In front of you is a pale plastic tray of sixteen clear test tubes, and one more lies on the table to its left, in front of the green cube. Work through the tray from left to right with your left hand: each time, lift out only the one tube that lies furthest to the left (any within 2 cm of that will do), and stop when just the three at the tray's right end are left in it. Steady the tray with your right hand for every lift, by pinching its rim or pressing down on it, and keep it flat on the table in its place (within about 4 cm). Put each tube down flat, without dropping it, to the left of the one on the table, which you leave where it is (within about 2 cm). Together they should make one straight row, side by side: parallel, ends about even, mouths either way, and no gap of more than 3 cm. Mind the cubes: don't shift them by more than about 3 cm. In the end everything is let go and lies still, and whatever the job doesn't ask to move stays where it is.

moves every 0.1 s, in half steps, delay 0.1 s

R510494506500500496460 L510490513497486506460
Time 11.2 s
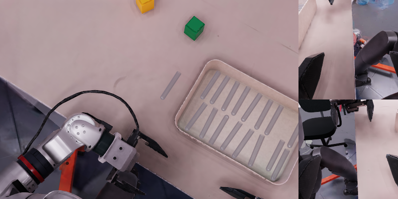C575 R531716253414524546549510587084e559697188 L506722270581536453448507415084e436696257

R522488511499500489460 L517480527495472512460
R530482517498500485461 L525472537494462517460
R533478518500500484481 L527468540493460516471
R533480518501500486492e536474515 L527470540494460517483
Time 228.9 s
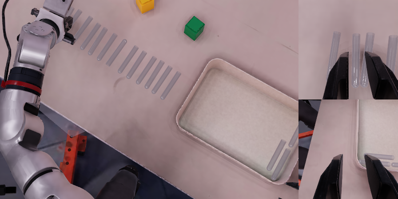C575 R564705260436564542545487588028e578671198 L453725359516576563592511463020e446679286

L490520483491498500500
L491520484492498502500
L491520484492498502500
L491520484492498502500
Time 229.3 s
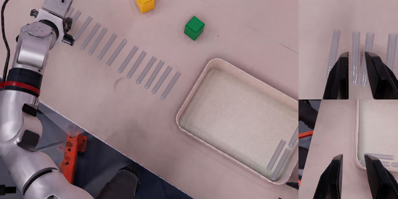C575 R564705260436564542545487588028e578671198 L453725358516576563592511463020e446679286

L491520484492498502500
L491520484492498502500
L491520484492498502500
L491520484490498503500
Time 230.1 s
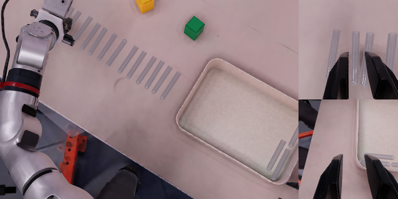C575 R564705260436564542545487588028e578671198 L453725358517576563592510463020e445679286

L494518485492498502500
L492518486492498502500
L494508490492498502500
L494496494492498502500
L494490494497502502500
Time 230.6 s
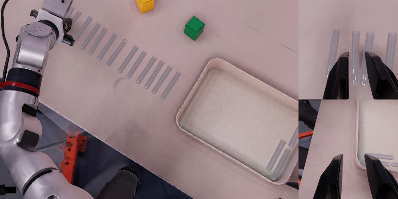C575 R564705260436564542545487588028e578671198 L453725358517577562592510463020e445679286

L494484497504506500500
L501484497508512498517
L511484496506516494517
L515486498504514495510
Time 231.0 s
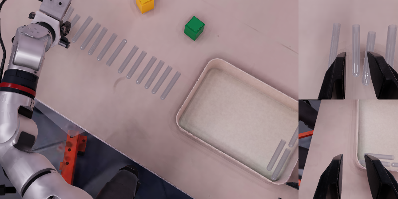C575 R564705260436564542545487588028e578671198 L452725356517578560591510461027e444678285

L510488501505514497500
L505492504505514497500
L498492505504510500500
L491494505
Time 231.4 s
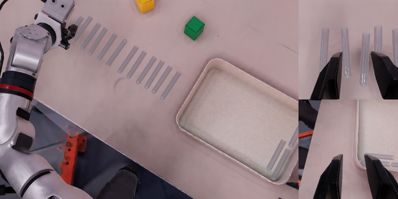C575 R564705260436564542545487588028e578671198 L455724355527577558588506452036e443678284

L492490507
L495488507
L493488508
L493488508
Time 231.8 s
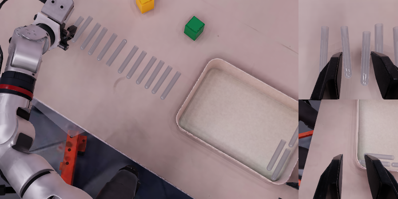C575 R564705260436564542545487588028e578671198 L455725355527577558587506451036e443678284

L493488508
L495488507
L495488507
L495488507
L497488506
L497488506
L497488506
L495488507
L495488507
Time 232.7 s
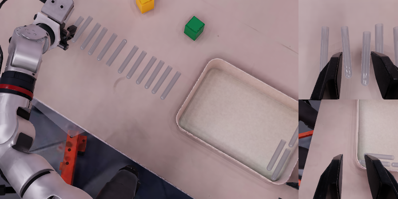C575 R564705260436564542545487588028e578671198 L455725355527577558587506451036e443678284

L497492506
L497492506
L497480506
L498468505
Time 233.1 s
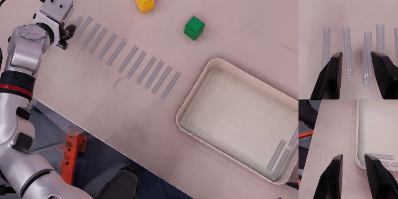C575 R564705260436564542545487588028e578671198 L454724355527577559587507451036e443677284

L500454504
L503444505
L496442489
L486446471
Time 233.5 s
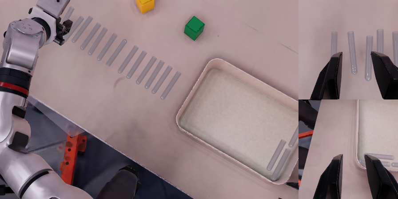C575 R564705260436564542545487588028e578671198 L453718355525577559587509451036e441674284

L492460477
L509470495505502493500
L510482506506500494500
L501488506
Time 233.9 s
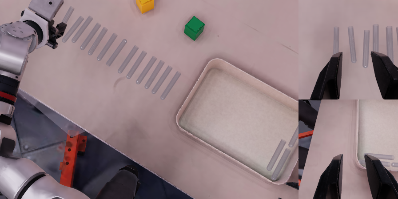C575 R564705260436564542545487588028e578671198 L451713351526577558587508451036e437671281

L500492504
L500492504
L500492504
L500492504
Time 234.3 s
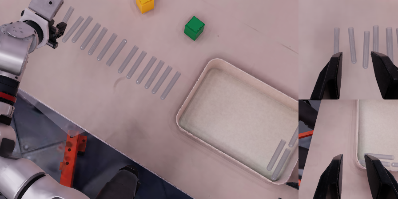C575 R564705260436564542545487588028e578671198 L451713352526576559587508451036e437671281

L500492504
L499492503
L499492503
L500492504
L500492504
L500492504
L500492504
L500492504
L500492504
L499492503
L499492503
L499492503
L499494503
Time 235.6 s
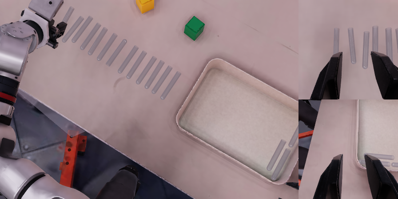C575 R564705260436564542545487588028e578671198 L452713352526576559587508451036e437671281

L499494503
L499496503
L499496503
L499496503
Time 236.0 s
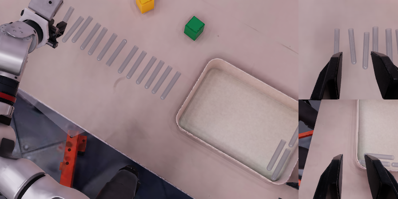C575 R564705260436564542545487588028e578671198 L452713352526576560587508452036e437671281

L499496503
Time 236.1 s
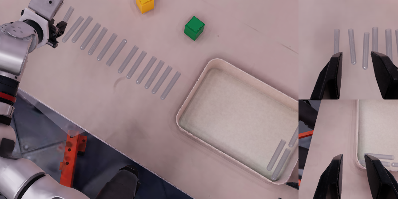C575 R564705260436564542545487588028e578671198 L452712352526576560587508452036e437671281

done
